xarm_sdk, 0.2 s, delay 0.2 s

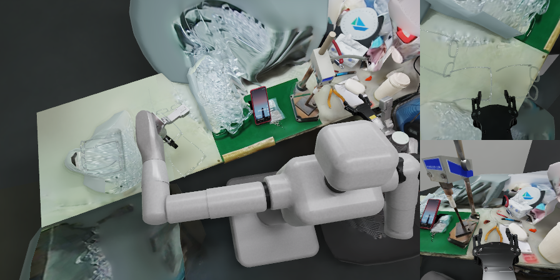R 358 -345 140, 93 24 -29, 25 -97 2, 70. L 348 487 78, 8 -15 -98, -83 -56 2, 70. Camera -80 381 1333, 30 -5 -95, -18 -98 0
right.set_servo_cartesian([358.1, -344.8, 139.8, 176.9, -73.1, 17.6])
right.set_gripper_position(850)
left.set_servo_cartesian([347.7, 487.5, 77.9, 178.9, -10.0, -55.9])
left.set_gripper_position(850)

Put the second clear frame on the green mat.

left.set_servo_cartesian([350.1, 487.3, 73.5, 179.8, -8.8, -56.9])
